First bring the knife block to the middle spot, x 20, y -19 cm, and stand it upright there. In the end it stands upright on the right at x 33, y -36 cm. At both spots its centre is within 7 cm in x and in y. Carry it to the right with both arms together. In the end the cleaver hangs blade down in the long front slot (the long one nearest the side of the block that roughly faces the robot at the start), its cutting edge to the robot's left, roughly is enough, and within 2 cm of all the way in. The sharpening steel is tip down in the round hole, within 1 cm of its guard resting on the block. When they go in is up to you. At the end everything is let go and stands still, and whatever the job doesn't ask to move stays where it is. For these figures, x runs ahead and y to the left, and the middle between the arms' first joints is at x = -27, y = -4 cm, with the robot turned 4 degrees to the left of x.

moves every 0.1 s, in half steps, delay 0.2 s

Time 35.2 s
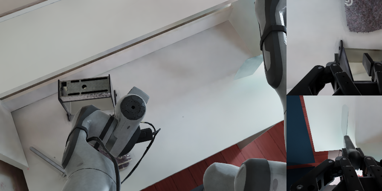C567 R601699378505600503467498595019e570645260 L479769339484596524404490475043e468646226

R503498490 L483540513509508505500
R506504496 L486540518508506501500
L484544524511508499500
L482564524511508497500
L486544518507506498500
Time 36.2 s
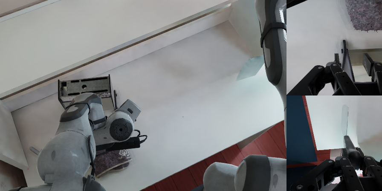C567 R602698378507600502468501595019e570645262 L472794348488590542401493486043e458654252

L498512508
L498514508501500496500
L498514506501500496500
L498512508503500497500
L496510507503500497500
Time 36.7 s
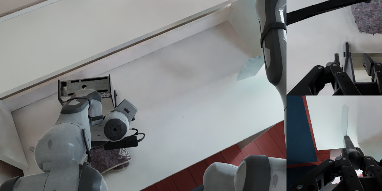C567 R602698378507600502468501595019e570645262 L472799351493590543401498487043e455658258

L499506504
L496502501
hold
hold
hold
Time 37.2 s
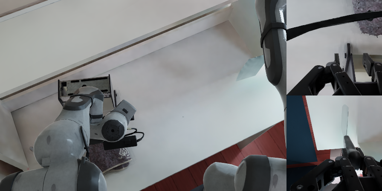C567 R602698378507600501468501595019e570645262 L472800352495589545401501486043e454660260

L496504501
L494508504500502500500
L496514507500502500500
L496512507
L496512505
L498510508502502501500
L498514508
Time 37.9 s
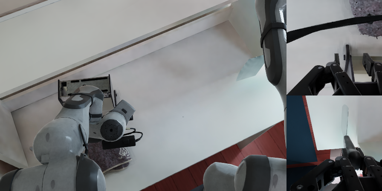C567 R602698378507600501468501595019e570645262 L471802353495589545401500488043e453661262

L499514508
L498512508
L498512508
L499514508
L500514506
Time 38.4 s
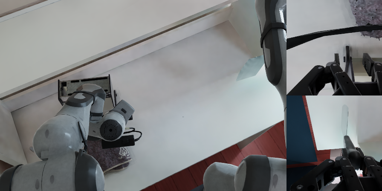C567 R602698378507600501468501595019e570645262 L470805354495589545401500489043e452663265

L500514506
L499512508
L499514508
L499512508
L498512506
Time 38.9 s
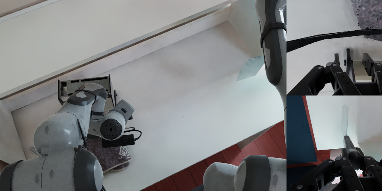C567 R602698378507600501468501595019e570645262 L470808356495589545401500489043e451666268

L499512508
L499514508
L499514508
L499508504
hold
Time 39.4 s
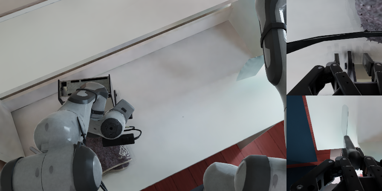C567 R602698378507600501468501595019e570645262 L470811357495589545401500489043e450668270

hold
hold
L500500500499500502460
L500500500499500502460
L500500500500500500460
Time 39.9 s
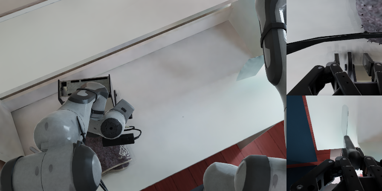C567 R602698378507600502468501595019e570645262 L469812358495589545401500489042e450669271

L501500498500500500470
L500500500500500500480
L500500500500500500490
L500500500500500500492
L500500500500500500492
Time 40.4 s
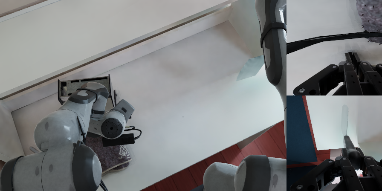C567 R602698378507600502468501595019e570645262 L470812358495589545401500489008e450669271

L500500500500500500492
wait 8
L522498505
L542496507
L568494511
L573496513499502502492
L551496512
L548498514500504500492
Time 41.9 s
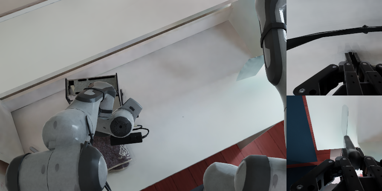C567 R602698378507600502468501595019e570645262 L479812359495589545401500489008e453669271

L556500516
L555500513
L559500513502504501492
L559500513
L550500514
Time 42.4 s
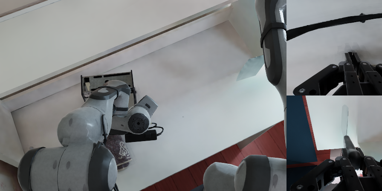C567 R602698378507600502468501595019e570645262 L493811361496589545400499491008e459670273

L555500512500502500492
L561498512
L553498511500504500492
L556500508
L561500507500500500492
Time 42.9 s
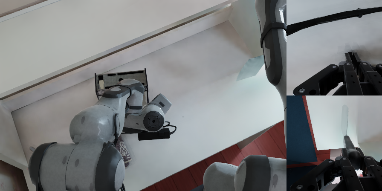C567 R602698378507600502468501595019e570645262 L507811364497589545400500493008e463672275

L553500507
L558500502500496500492
L559500498500494500492
L552498500
L559500494502492501492
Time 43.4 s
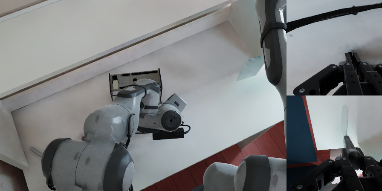C567 R602698378507600502468501595019e570645262 L521812364496589545400500492008e469675277

L558500489500488500492
L552500489500492500492
L550498487502490501492
L537498489503486499492
L540498486500486500492
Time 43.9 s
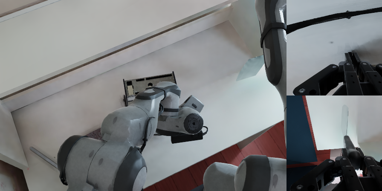C567 R602698378507600502468501595019e570645262 L535812361492589544401499484008e476677278

L535500488500490500492
L525500493500492500492
L518502495500492500492
L520502492500492500492
L520502492502494501492
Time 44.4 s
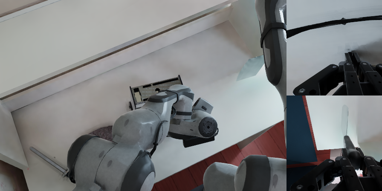C567 R602698378507600502468501595019e570645262 L542812358488589544403499475008e481677277

L517502493501496498492
L514502496501494498492
L514502494
L514502494500496500492
L512504495
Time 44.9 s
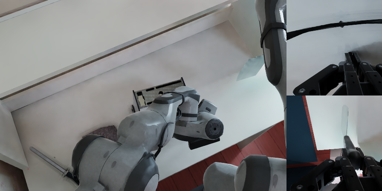C567 R602698378507600502468501595019e570645262 L546812356486589543405500470008e483678277

L506502500
L504502501
L504502501
L504502501
L504502501
L504502501
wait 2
L503502499500500500535
L503502499500500500535
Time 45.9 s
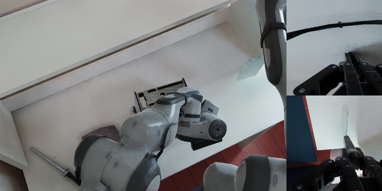C567 R602698378507600502468501595019e570645262 L547812355485589543405499468008e484678277

L503502499500500500534
L497500501500500500525
L497498501500500500514
L497500501500500500505
hold
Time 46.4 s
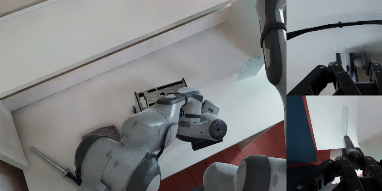C567 R602698378507600502468501595019e570645262 L547813355485589543405500468041e485679277

hold
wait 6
L504472487
L508444475
L508428469
L503432478
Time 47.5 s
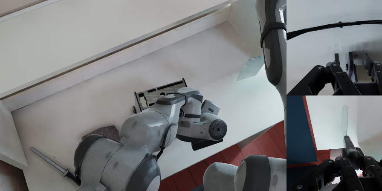C567 R602698378507600502468501595019e570645262 L548812355486589543405500468043e484678277

L501438485
L499432489
L499456489
L499458489
L499452491
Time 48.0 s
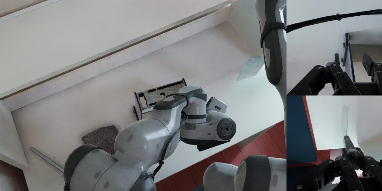C567 R602698378507600502468501595019e570645261 L549791350486589544405500468043e482665265

L496428492
R471496493 L488434486499498502500
R442494483 L481454481496496499500
R425492478 L476460484496496499500
R432492478 L466464481496494499500
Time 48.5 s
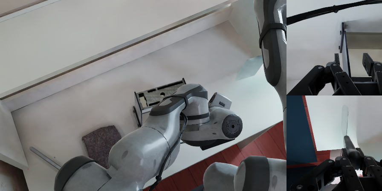C567 R599698378507600502468501595019e569645260 L548777348485589543405500467043e479658256

R439496480 L460472474496492499500
R437496482 L454480473496492499500
R435494479 L446486472495492496500
R435492479 L439496468495490496500
R435494481 L435500466495490496500
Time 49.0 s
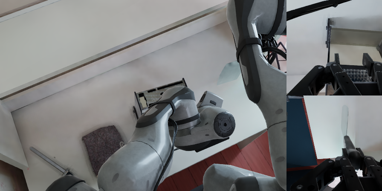C567 R581696372507600502468501595019e566647253 L538769343483590540408500461043e476652245

R435494481 L438498470495490496500
R437494482 L438498470496490494500
R437492480 L435500468495490496500
R462496488 L461502479497494497500
R462496488 L464500480497494497500
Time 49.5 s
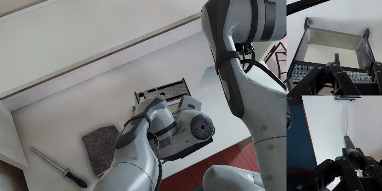C567 R564694367507600502468501595019e564648249 L521768335483592535412502452043e474647232

R452494486 L451500476495492496500
R431492480502500501490 L429500466494490498500
R456492486 L461498479
R464496486 L467502479497494497500
R454496487 L451504476495490496500
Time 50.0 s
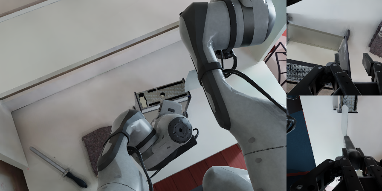C567 R551693363507600503468500595019e563649246 L508768329483594531416502445043e473646220

R430492482 L428500468495490496500
R458492488 L463498479
R477502493 L467500479497496497500
R478512495 L451502476495490496500
R463514490 L429500466495488496500
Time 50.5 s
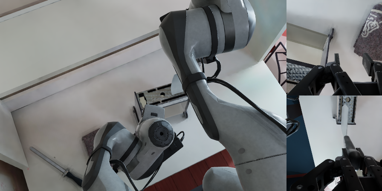C567 R539692360507600503468500595019e562650245 L496768323483595527421503439043e472645212

R477508494 L461500477
R494516498 L467502479496496499500
R501528503 L453502476494492498500
R497540501 L428500468495490496500
R498522499 L459498478497494497500
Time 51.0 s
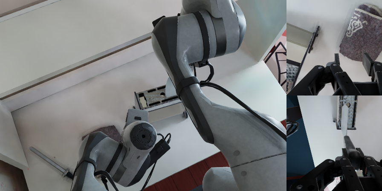C567 R535695359507600502468500595019e562650244 L486768318484596523425503434043e471645205

R499504497 L463500479496494499500
R500494500 L453502476494492498500
L430498469495488496500
L459498478497494497500
L463500479496494499500
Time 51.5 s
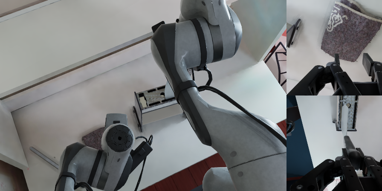C567 R534700359507600503468499595019e561650243 L469768311484597518432503427043e469646198

L453502476494492498500
L430500469495490496500
L458498480499494497500
L463500479496494499500
L451502476494492498500
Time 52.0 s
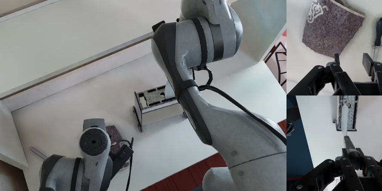C567 R535700359507600503468500595019e562650243 L456767305486598514438502422043e469648192

L434500470495490496500
L456498479498494499500
L470500482496496501500
L471500484496496501500
L464498486496494499500
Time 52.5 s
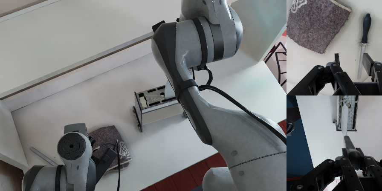C567 R534700359507600503468500595019e562650243 L445767300487599511443502418043e469649189

L472498489
L478500489498498499500
L482500490
L484500491498498499500
L485500493
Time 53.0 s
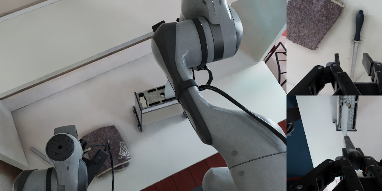C567 R534700359507600503468500595019e562650243 L438767297488599509447501415043e470649188

L485500493497498501500
L483500493
L489498494
L495498496
hold
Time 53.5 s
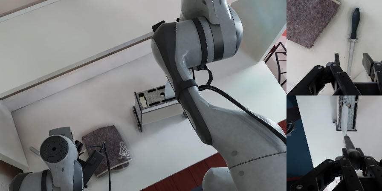C567 R534700359507600503468500595019e562650243 L435768296488599508448501415043e470649188

hold
hold
hold
hold
R500506500499498504490
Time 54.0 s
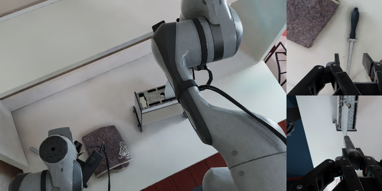C567 R534700359507600503468500595019e562650243 L435767295488599508448501415043e470649188

R502512501496498505490
R501516503
R499516504
R496510501
R499510497
R500512500
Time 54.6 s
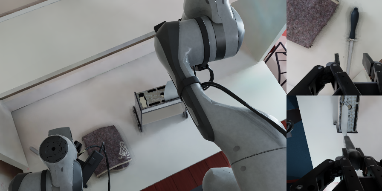C567 R535703359505600501467501595019e562650244 L435767295488599508448500415043e470649188

R498510499
R498506499
hold
hold
hold
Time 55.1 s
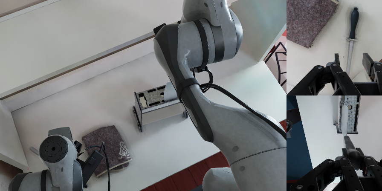C567 R535704359505600501467501595019e562650244 L435767295488599508448500415043e470649188

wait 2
R500530500
R502560501
R501566503
R501560503
R500558500
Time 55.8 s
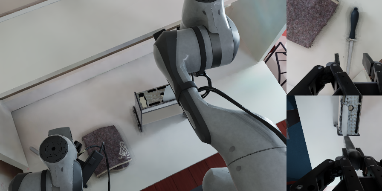C567 R535712359505600501468501595019e562650243 L435767295488599508448500415043e470649188

R500558500
R499560502
R497560501
R498558499
R499552502
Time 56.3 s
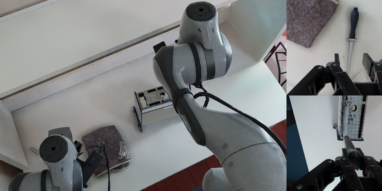C567 R535727359505600501468501595019e561651242 L435767295488599508448500415043e470649188

R497538501
R497538501502498501490
R497532501
R498524499
R498516499
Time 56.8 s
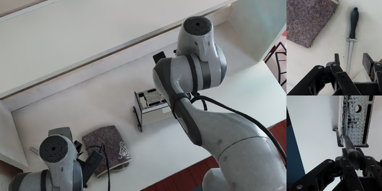C567 R535739359504600502467500594019e561650244 L435767295488599508448500415043e470649188

R497514501
R497516501
R497516501
R497516501
R497514501
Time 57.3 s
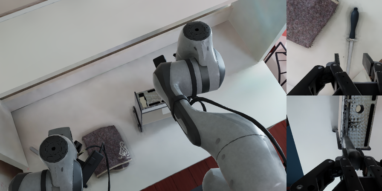C567 R536744359504600502467500594019e561650244 L435767295488599508448500415043e470649188

R497508501
R497502501
hold
hold
hold
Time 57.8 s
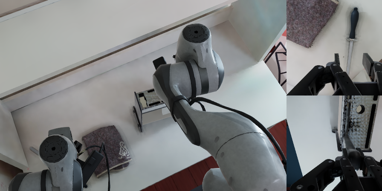C567 R535746360504600502467499594019e561650245 L435767295488599508448500415043e470649188

hold
R498500499500500500529
R498500499500500500529
R498500499500500500529
R500500500500500500527
R501504498500500500517
R501504498500500500508
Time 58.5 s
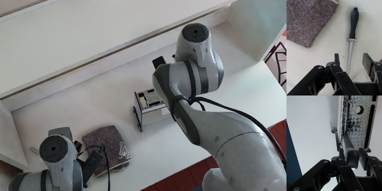C567 R535745360504600502467499594035e561650245 L435767295488599508448500415043e470649188

hold
hold
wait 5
R501470496
R503440490499502502500
R504442489
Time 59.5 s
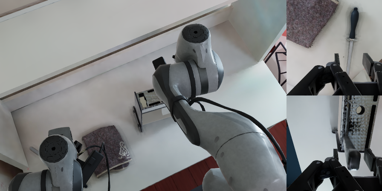C567 R535745359504600502467499594048e561650245 L435767295488599508448500415043e470649188

R509464497497502510500 L485516481493498489500
R519480506497506516500 L473532460488498479500
R529478516496510524500 L472552464490500480500
R531484514495510528500 L486560479494500487500
R520496511498506520500 L501546492497500495500
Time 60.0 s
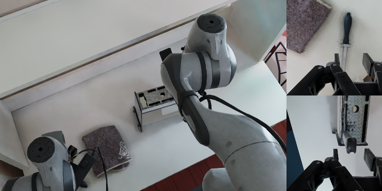C567 R537735359498600502470498595048e562651241 L432771291494600503449499414043e468648190

R517502512497506516500 L499548497
R513500513499508516500 L500556500
R520500515498508520500 L501570496499502497500
R522504518497506522500 L499568502
R513506519497508522500 L501562504
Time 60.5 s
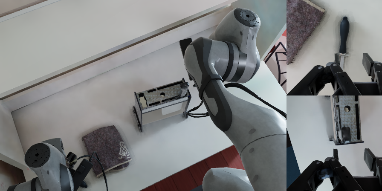C567 R543733362477597500480495598048e565650244 L430787287499600499449499414043e463645204

R512504521498508520500 L502562501
R515508526497508522500 L502536501
R513512532497512528500 L501506503
R512516540498512533500 L501492503
R510518539498512533500 L501498498
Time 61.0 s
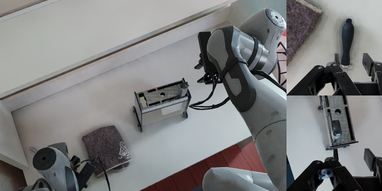C567 R546735368457590501490494599048e569647250 L430800288500600499449499414043e457645223

R501518542496512532500 L501500498
R500520544496512532500
R501520542496510530500
R499516535498508525500
R499512529500508519500
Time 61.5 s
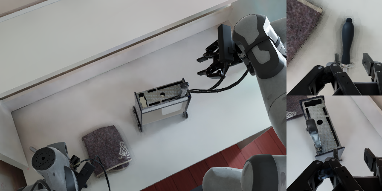C567 R548740378433574505504497600048e573645265 L430800288500600499449499414043e457645222

R497506516499504510500
R500504513499502508500
R499502515499504510500
R501508517500504513500
R502510513499502510500
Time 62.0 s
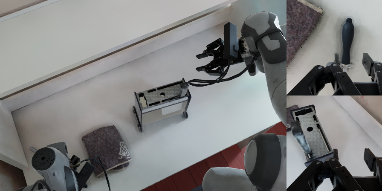C567 R548742383425565508509499600048e576645273 L430800288500600499449499414043e457645222

R499506515499502510500
R499502515499504510500
R501504511499502508500
R503502505
hold
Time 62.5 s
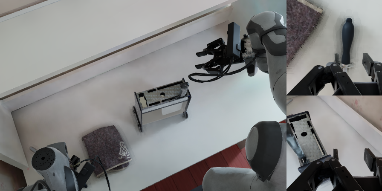C567 R547744387419557510514501599048e577645279 L430800288500600499449499414043e457645222

hold
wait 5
L500506500
L500512500
L497516501502502501500
L497516501
